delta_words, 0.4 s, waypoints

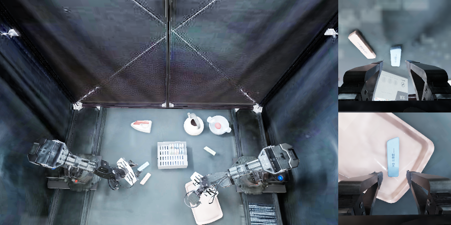R 182 1208 133, -8 100 -2, -72 -4 69, 37. L -158 1213 235, 44 85 27, -62 7 78, 38. Camera 1252, 1 90 44, 100 -1 0

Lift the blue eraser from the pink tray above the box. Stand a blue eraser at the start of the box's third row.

R right 2 down 32 tipaway 1 tipright 6 open 1 L left 3 down 29 tipaway 1 tipleft 5 open 1
